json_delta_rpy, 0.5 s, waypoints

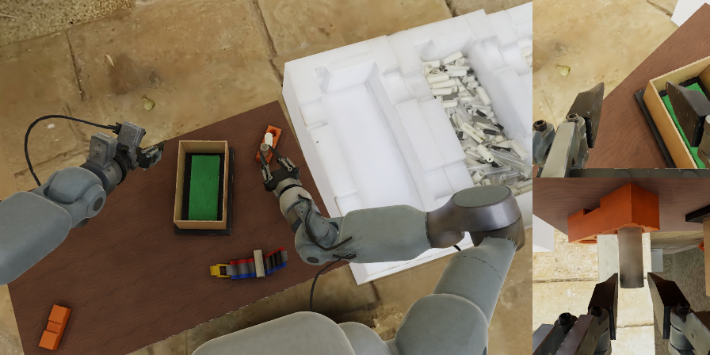R 535 -136 239, 93 12 -36, -13 99 0, 26. L 596 114 352, 54 -46 -71, -65 -76 1, 52. Camera 98 -5 1447, 29 -9 -95, -29 -96 0

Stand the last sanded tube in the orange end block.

{"right": {"position": {"x": -61.9, "y": 4.6, "z": 20.8}, "rotation": {"roll": 1.5, "pitch": 7.7, "yaw": -0.1}, "grip": 0.24}, "left": {"position": {"x": 0.1, "y": 0.1, "z": 0.0}, "rotation": {"roll": 0.0, "pitch": 0.0, "yaw": 0.1}}}
